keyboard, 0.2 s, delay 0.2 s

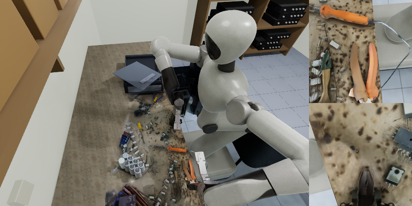R 145 970 630, -2 99 -14, -100 -1 9, 24. L 209 903 233, -5 92 39, 99 0 13, 48. Camera 990, 0 75 66, 100 0 0

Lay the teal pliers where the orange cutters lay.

R> r5 x24 L> a3 r11 s4 i1
